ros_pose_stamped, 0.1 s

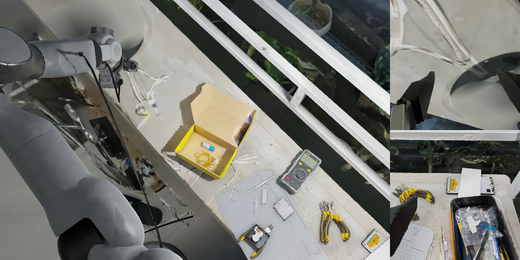R 426 -211 201, 82 12 -56, 14 -99 0, 100. L 263 749 97, 24 34 -91, -78 62 2, 68. Camera 100 84 1146, 21 30 -93, 82 -57 0
right_pose: {position: {x: 0.4262, y: -0.2107, z: 0.2008}, orientation: {x: -0.881, y: -0.065, z: -0.468, w: 0.032}}
right_gripper: {position: 0.1004}
left_pose: {position: {x: 0.2632, y: 0.7494, z: 0.0965}, orientation: {x: -0.423, y: 0.881, z: 0.102, w: 0.186}}
left_gripper: {position: 0.0677}

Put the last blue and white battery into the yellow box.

left_pose: {position: {x: 0.2517, y: 0.7834, z: 0.0922}, orientation: {x: -0.437, y: 0.871, z: 0.112, w: 0.195}}
left_gripper: {position: 0.0678}
